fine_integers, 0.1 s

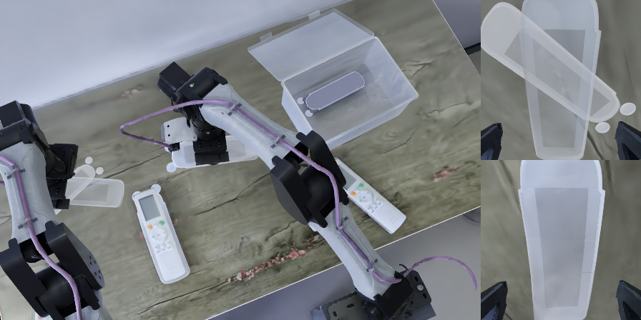R 438 -41 54, -2 -1 -100, 97 -25 -2, 80. L 461 274 62, -2 0 -100, 91 -41 -1, 81. Camera 72 38 1047, 29 -12 -95, -37 -93 0
43773,-4097,5392,-24821,-19200,379,8016,46139,27401,6235,-26318,-17067,246,8068

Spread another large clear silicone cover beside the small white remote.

43728,-4112,3222,-24935,-19139,307,8136,46118,27573,4199,-26369,-16931,94,8092
